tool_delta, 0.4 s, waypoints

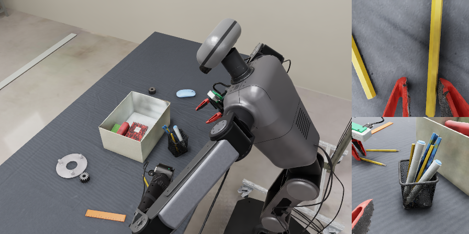R 129 953 1013, -83 37 -42, -46 0 89, 89. L -49 1115 695, -4 97 25, 100 1 10, 22. Camera 1127, 0 69 72, 100 0 0

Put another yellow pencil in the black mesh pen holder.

R498500499500499500501 L503504503498500499478
